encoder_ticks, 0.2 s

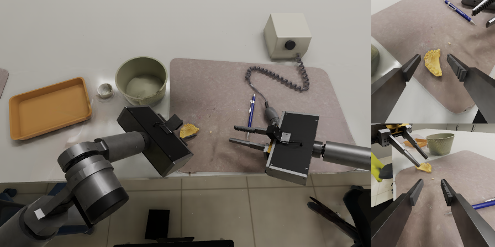R joints 114 -66 -100 -73 85 67 -67, 458 -189 55, 40 80 -45, 88 -48 -8, 33. L joints -106 -108 143 -86 1 67 -4, 481 -56 43, 43 -52 -74, -78 -63 -1, 48. Camera 269 -41 555, 41 -3 -91, -4 -100 1
3347,1297,906,1217,3010,2813,1287,33,843,818,3670,1074,2064,2815,1997,48

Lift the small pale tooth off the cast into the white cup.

3347,1297,906,1217,3010,2813,1287,33,831,796,3678,1080,2071,2832,1985,13
